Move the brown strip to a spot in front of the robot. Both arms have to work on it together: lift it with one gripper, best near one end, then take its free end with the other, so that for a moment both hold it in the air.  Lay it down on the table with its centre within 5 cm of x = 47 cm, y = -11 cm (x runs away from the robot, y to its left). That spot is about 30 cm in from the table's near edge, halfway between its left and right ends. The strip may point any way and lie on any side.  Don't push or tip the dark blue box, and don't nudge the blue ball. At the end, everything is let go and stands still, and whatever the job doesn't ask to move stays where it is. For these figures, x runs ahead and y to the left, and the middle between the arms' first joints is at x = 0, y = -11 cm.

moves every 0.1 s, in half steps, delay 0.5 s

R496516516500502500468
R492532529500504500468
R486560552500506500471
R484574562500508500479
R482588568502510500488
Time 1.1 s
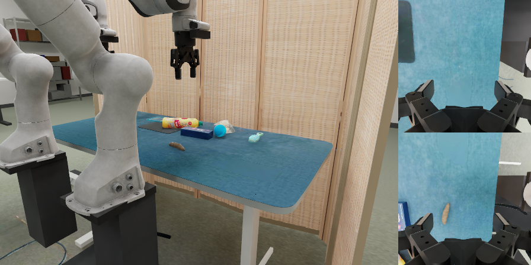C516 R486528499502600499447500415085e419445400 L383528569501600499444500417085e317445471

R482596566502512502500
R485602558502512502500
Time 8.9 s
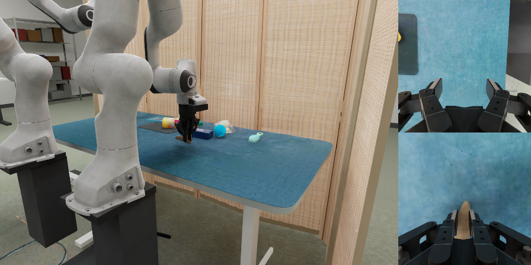C516 R485594529501600500431500427015e456444460 L393535572512599492444500417058e321441481

R436518577498490500490 L603580504479498464500
R444512572498490500490 L588576495480498469500
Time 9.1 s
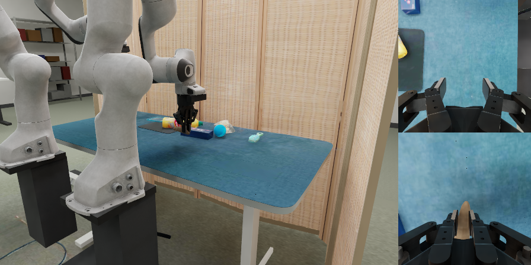C516 R482584532501600500434501425015e452441455 L403543574523596485445500417052e326438492

R452512563498492500490 L578566492484500473500
R467508546500494500490 L554544488489500480500
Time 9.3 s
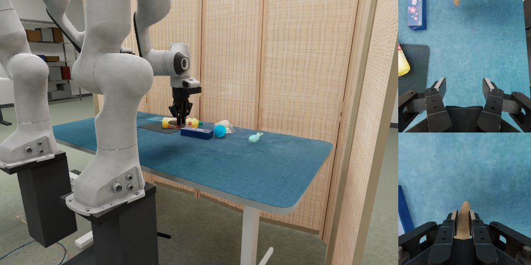C516 R476580539500600500437500422015e450441455 L413552576534591477445500417052e334437503

R475508531 L540532488492498485500
R488502512 L517512495495498491500
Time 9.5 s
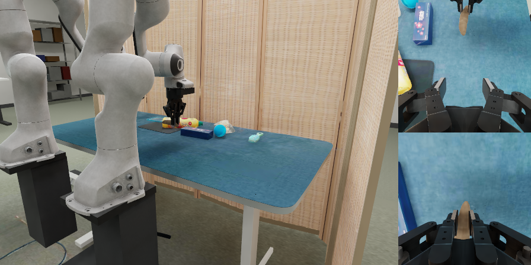C516 R468582547500600500441500420015e451443460 L424560576546584470445500416052e344438513

R497498504 L506502499
L501496504
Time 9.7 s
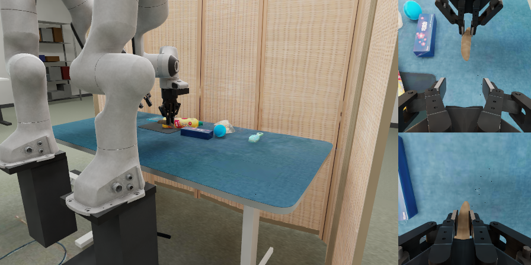C516 R462583555500600500444500417015e452446466 L433569575554576465446499416052e354441521

hold
hold
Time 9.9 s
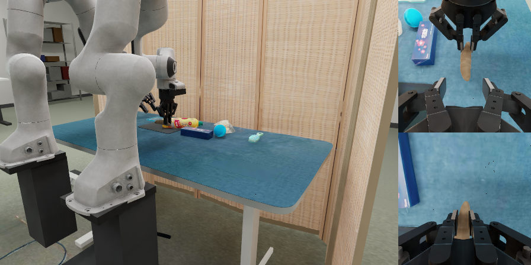C516 R459585559500600500445500416015e452447469 L438573574559571462446500416052e359444525

hold
hold
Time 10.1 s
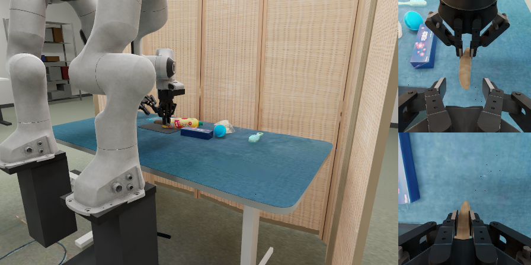C516 R458585560500600500445500416015e452448470 L439574573561569461446500416052e361445526

hold
hold
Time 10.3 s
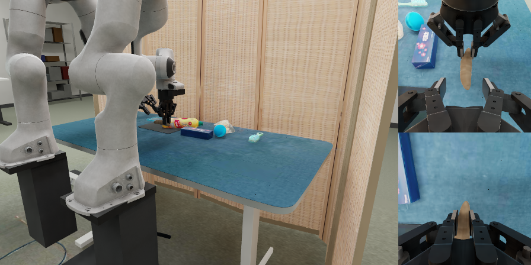C516 R458585560500600500445500416015e452448470 L439574573561569461446500416052e361445526

hold
L507510493500502502500
L516520488
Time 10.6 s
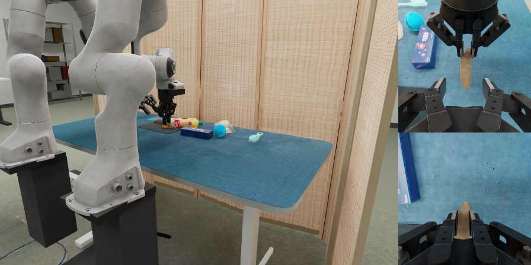C516 R458585560500600500445500416015e452448470 L439574573561569461446500416052e361445526

L525532484502504500500
L529536482
L525530484500502500500
L520522489
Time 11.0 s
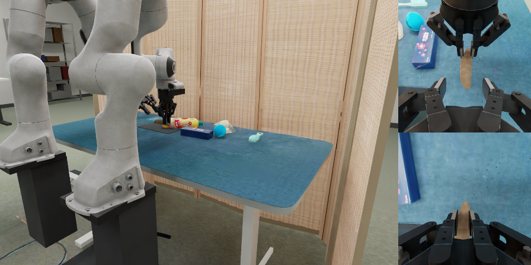C516 R458585560500600500445500416015e452448470 L439574573561569461446500416052e361445527

L512510498
L506508499
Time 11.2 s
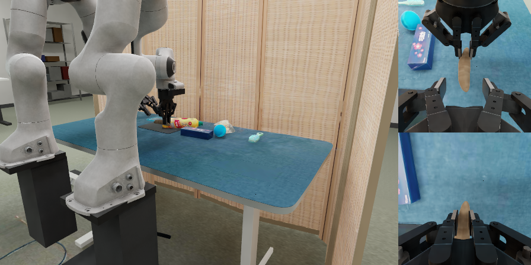C516 R458585560500600500445500416015e452448470 L441577571560570460445499417052e363446527

L502504498502500500460
L504504499502500500460
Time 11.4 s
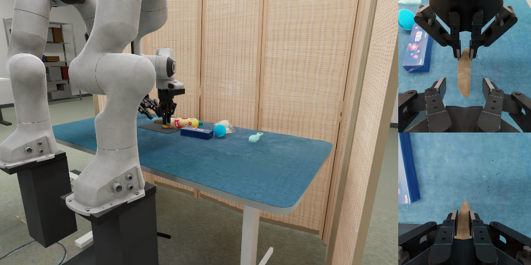C516 R458585560500600500445500416015e452448470 L444580569559570459444499417052e366447529

L502502498502500500460
L502502500500500500461
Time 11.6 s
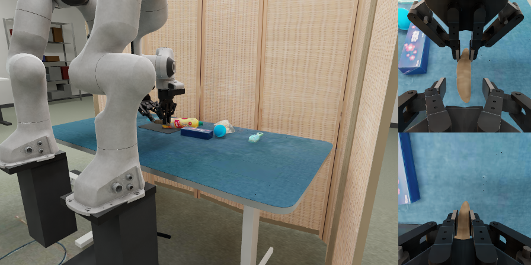C516 R458585560500600500445500416015e452448470 L446582568559570459443499418052e367448529

L500502500500500500470
L500502502500500500480
